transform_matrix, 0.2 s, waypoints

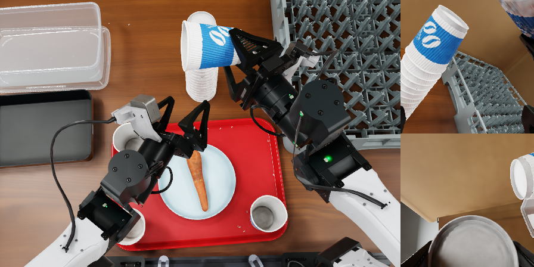R 357 -30 370, 81 59 -1, -13 16 -98, 59. L 296 50 270, 86 -50 -6, -37 -71 60, 91. Camera 36 30 910, 31 -1 -95, -2 -100 0
right matrix: 0.572 -0.128 0.810 0.357 -0.794 0.160 0.586 -0.030 -0.204 -0.979 -0.010 0.370; gripper: 0.059
left matrix: 0.348 -0.370 0.861 0.296 0.494 -0.709 -0.504 0.050 0.797 0.601 -0.064 0.270; gripper: 0.091

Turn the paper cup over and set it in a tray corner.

right matrix: 0.516 -0.193 0.835 0.355 -0.795 0.257 0.550 -0.038 -0.321 -0.947 -0.021 0.345; gripper: 0.058
left matrix: 0.435 -0.196 0.879 0.287 0.786 -0.393 -0.477 0.048 0.439 0.898 -0.017 0.340; gripper: 0.092
